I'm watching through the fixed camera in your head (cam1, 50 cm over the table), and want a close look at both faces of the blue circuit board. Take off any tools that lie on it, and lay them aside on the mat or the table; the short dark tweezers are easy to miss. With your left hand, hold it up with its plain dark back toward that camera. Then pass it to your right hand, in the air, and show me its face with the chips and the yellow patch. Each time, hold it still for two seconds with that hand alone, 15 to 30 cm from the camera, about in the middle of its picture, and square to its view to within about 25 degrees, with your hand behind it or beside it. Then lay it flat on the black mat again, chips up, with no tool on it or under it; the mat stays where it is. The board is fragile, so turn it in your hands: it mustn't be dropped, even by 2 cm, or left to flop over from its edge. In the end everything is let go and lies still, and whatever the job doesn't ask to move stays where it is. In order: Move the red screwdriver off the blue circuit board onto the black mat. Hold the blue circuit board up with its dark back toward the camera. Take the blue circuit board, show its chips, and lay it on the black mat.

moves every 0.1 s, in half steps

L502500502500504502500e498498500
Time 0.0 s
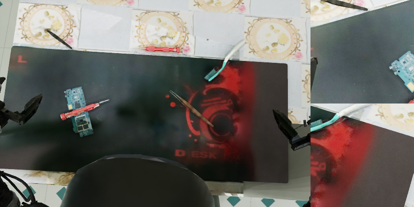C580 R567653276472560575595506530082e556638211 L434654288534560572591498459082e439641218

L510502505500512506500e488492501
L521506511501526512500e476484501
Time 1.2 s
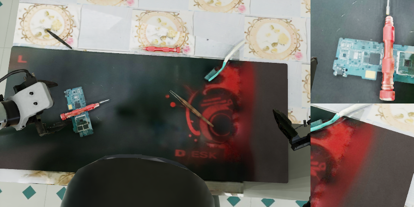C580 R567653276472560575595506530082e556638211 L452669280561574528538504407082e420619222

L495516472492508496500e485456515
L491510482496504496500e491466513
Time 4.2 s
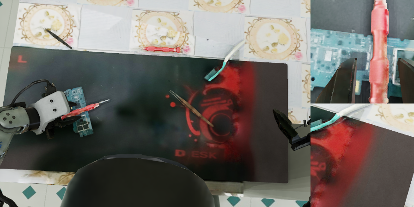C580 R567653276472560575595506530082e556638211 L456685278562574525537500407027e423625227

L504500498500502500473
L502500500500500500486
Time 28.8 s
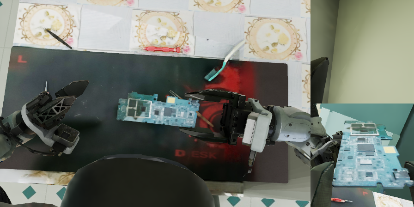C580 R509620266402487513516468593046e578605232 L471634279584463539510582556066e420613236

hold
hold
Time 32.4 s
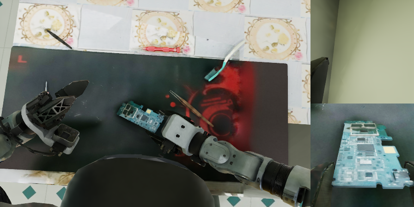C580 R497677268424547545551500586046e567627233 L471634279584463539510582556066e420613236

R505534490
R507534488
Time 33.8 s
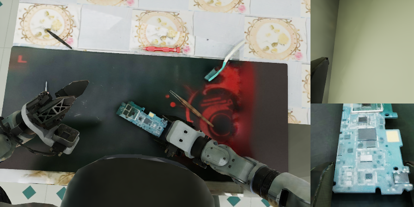C580 R499687267424547545550499586046e562632230 L471634279584463539510582556066e420613236

R498504494
R498502494
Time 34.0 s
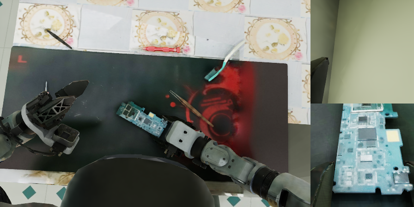C580 R499687267424547545550499586046e562633230 L471634279584463539510582556066e420613236

R498502496
hold
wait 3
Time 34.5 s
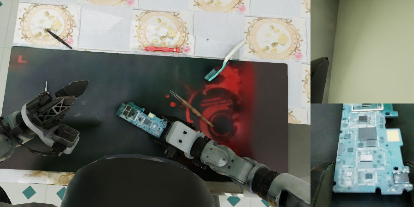C580 R499688266424547545550499586046e562633230 L471634279584463539510582556066e420613236

R500500498500500500514
R500500498500500500514
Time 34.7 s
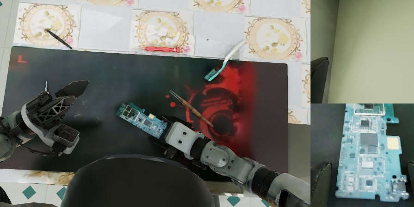C580 R498688266423547544549500587054e562633229 L471634279584463539510582556066e420613236

R500498502502500500510
R502500506
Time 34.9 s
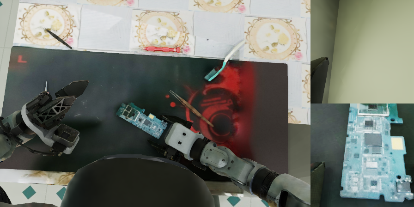C580 R498688265423547543549500587059e562633229 L471634279584463539510582556066e420613236

R502500506
R502500506
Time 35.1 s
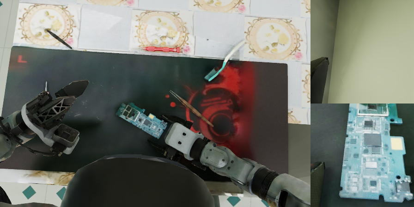C580 R498688265423547543549500587059e562633229 L471634279584463539510582556066e420613236

R502498504
R506476502
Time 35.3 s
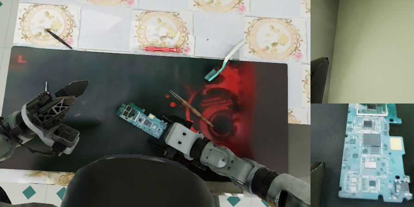C580 R499688266424547544549499587059e563632229 L471634279584463539510582556066e420613236

R508454500
R520424491
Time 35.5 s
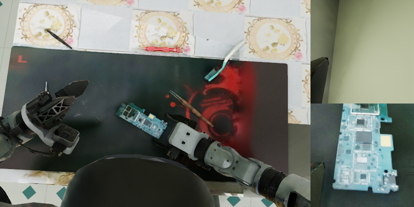C580 R501684265425549544549497587059e566629229 L471634279584463539510582556066e420613236

R521406483498500508500
R541408476498502506500
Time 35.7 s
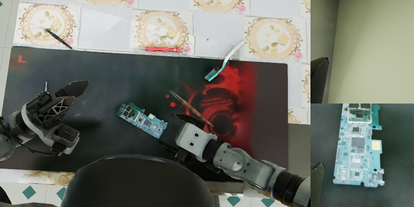C580 R506677264425549545550497587059e571623227 L471634279584463539510582556066e420613236

R541412472498500508500
R539428474498500508500
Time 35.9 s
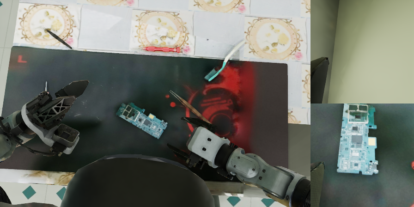C580 R510672262426550545550497586059e575618225 L471634279584463539510582556066e420613236

R529438478499498510500
R513462485500498508500
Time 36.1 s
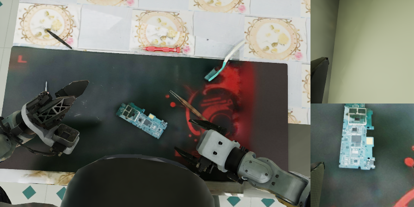C580 R513668260425549545551498586059e578612223 L471634279584463539510582556066e420613236

R500476494500498508500
R492488498500500508500
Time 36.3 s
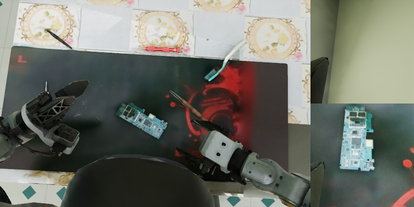C580 R514666260425548545550498586059e578611223 L471634279584463539510582556066e420613236

R494492498
R496494498
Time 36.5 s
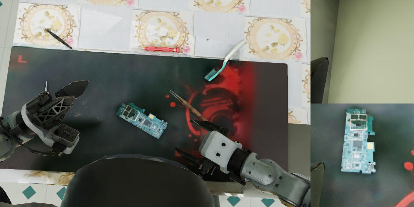C580 R514665260424547545550498586059e578611223 L471634279584463539510582556066e420613236

R498496498
R498496498
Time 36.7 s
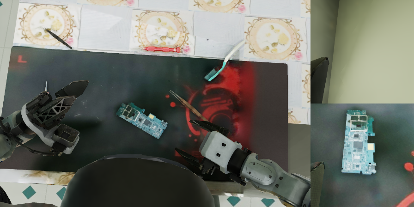C580 R514665260424547545550499586059e578611222 L471634279584463539510582556066e420613236

hold
hold
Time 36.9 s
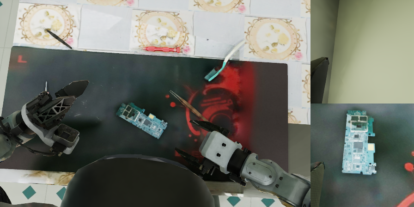C580 R513665260424546545551499586059e578611222 L471634279584463539510582556066e420613236

hold
hold
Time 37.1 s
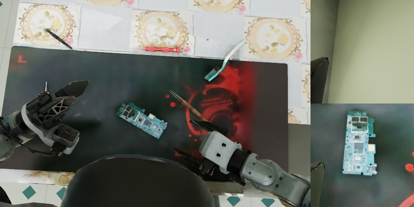C580 R513665260424546545551499586059e578611222 L471634279584463539510582556066e420613236

hold
hold
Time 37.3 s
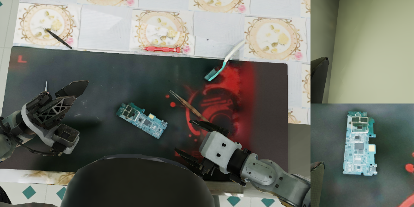C580 R513665260424546545550499586059e578611222 L471634279584463539510582556066e420613236

hold
hold
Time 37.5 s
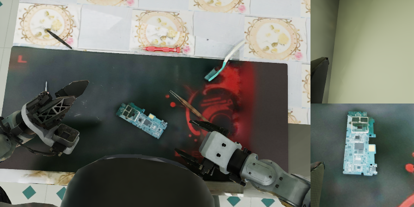C580 R513665260424546545550499586059e578611222 L471634279584463539510582556066e420613236

hold
hold
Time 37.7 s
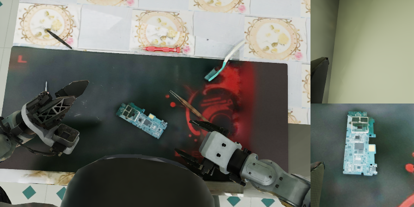C580 R513665260424546545550499586059e578611222 L471634279584463539510582556066e420613236

hold
hold
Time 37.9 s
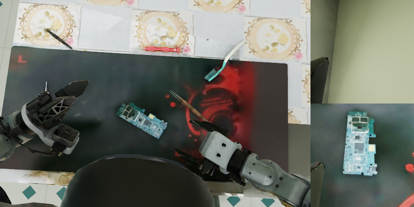C580 R513665260424546545550499586059e578611222 L471634279584463539510582556066e420613236

done
